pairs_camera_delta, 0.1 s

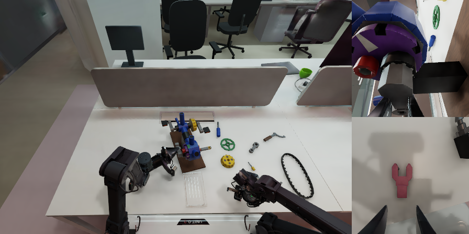R 311 374 785, 6 52 85, 95 23 -21, 33. L 15 169 881, 85 -38 37, -3 65 76, 17. Camera 890, 0 -67 -74

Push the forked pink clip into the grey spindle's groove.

R: position x=+0 y=+0 z=+1 rotation rx=+0.1 ry=+0.2 rz=-0.1 grip=-1 | L: position x=+5 y=-3 z=-8 rotation rx=+1.4 ry=+1.2 rz=+0.3 grip=-17
